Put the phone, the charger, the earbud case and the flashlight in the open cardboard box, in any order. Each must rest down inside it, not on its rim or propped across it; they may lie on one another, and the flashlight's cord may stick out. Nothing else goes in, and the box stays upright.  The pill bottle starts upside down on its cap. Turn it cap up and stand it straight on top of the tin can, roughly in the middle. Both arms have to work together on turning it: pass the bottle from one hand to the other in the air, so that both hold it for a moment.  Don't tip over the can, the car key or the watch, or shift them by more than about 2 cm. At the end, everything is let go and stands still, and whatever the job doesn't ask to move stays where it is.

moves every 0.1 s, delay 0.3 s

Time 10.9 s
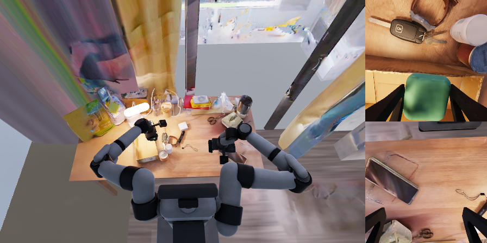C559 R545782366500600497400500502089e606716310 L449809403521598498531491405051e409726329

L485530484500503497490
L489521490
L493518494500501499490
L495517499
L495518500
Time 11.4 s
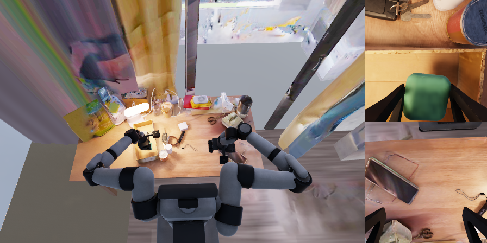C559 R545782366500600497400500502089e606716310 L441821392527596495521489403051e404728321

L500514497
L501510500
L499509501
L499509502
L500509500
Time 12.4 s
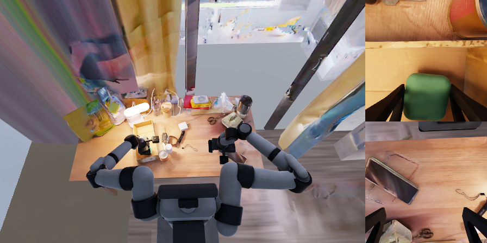C559 R545782366500600497400500502089e606716310 L440831390528596495520489403051e405733321

L499503501
hold
L499501502
L499501502
L499501502
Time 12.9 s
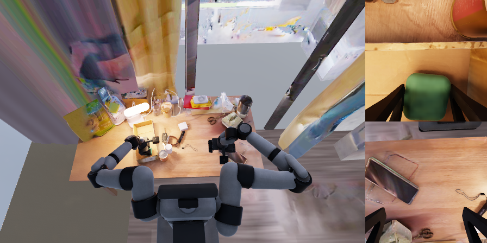C559 R545782366500600497400500502089e606716310 L440833390528596495520489403051e406735321

L499500502
L498500502
L499500501
hold
L499500501501500500514
L499500501501500500512
L499501500500500500510
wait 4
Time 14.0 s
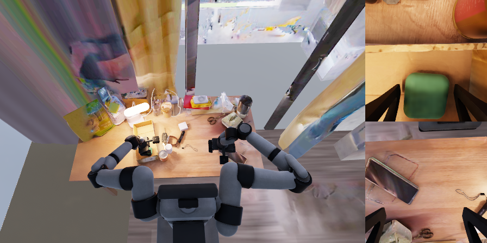C559 R545782366500600497400500502089e606716310 L440833391528596496520490403062e406735321

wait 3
L500493500
L501486501501499499500
L504475504502496499500
L504468508503492499500
L508467515505491498500
L511469517505490498500
L516474518505488498500
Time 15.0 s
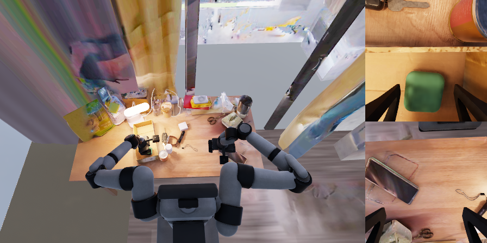C559 R545782366500600497400500502089e606716310 L441828391529596498524491403062e404732320

L520475520505488498500
L524481521505488498500
L531484521505488497500
L534492519505487497500
L535498517504487498500
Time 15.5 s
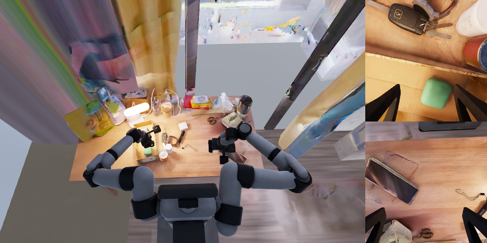C559 R545782366500600497400500502089e606716310 L445816399530595511541498409062e403729321

L537507512502488498500
L537509511502488497500
L533511510502488498500
L532512507501489499500
L534511506500490498500
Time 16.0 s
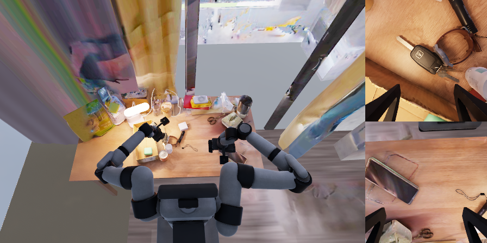C559 R545782366500600497400500502089e606716310 L461812411526592528563506423062e412740327

L533509506501490498500
L531509505501491499500
L532510503500492499500
L530510503500491500500
L528508504501492500500
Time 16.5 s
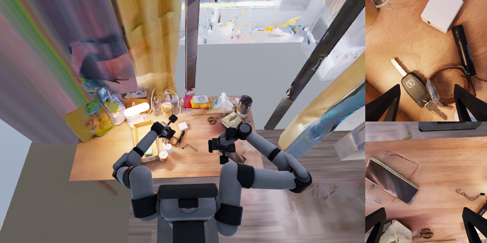C559 R545782366500600497400500502089e606716310 L474817417520591537578508437062e426754331

L520505501500495500500
L515504501500496500500
L512503503501495501500
L514504501501495501500
L513503499
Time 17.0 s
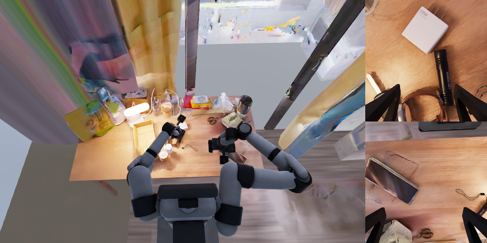C559 R545782366500600497400500502089e606716310 L486821419516590540584508447062e440762332

L508503500499497500500e517509496
L506502501500497501500e518510495
L512502498499498499500
L513501498499499499500
L508500500
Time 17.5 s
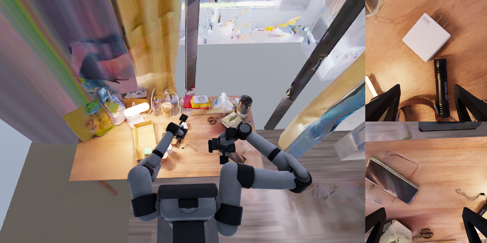C559 R545782366500600497400500502089e606716310 L489823421509590543589512455062e449766332

L505500499501497501500
L505500500501495501500e520509493
L506500499500496500500e519509493
L509498498
L506497499
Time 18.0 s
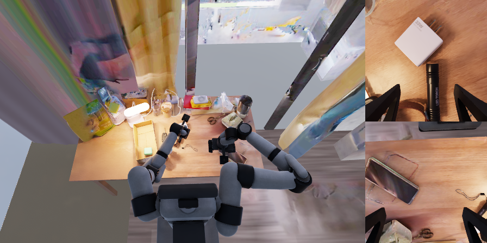C559 R545782366500600497400500502089e606716310 L492823421507590543590513459062e454768331

L501497500
L501498500
hold
hold
hold
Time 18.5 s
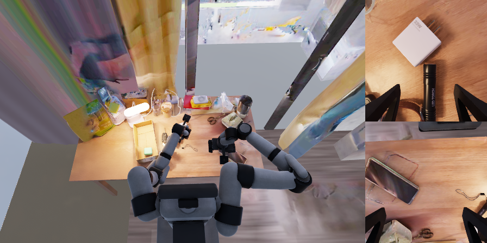C559 R545782366500600497400500502089e606716310 L494823421506590544591512461062e459770330

L500509500500501500476
L500517500500501500476
L499519500500501500487
L500515500
L500512500e506503497
L499511500e507503497
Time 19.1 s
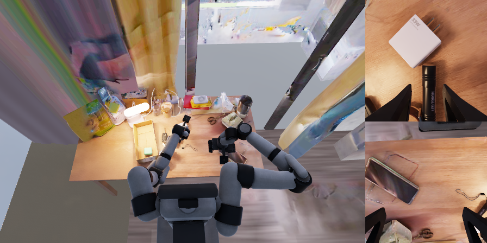C559 R545782366500600497400500502089e606716310 L494827421507590543591512461036e459770330

L503509499
L502506500
L501504500
L500505500
L501506500
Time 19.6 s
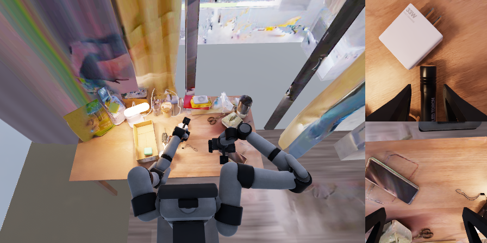C559 R545782366500600497400500502089e606716310 L493833421507590543591512460037e460771329

L501507500
L501504500
hold
Le505502498
Le505502498
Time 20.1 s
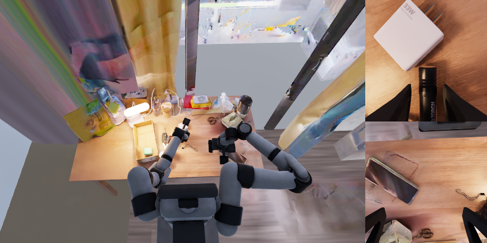C559 R545782366500600497400500502089e606716310 L493835421507590543591512460037e461771329

L503499499
L503498500
L502499500
L502499500
L502499500
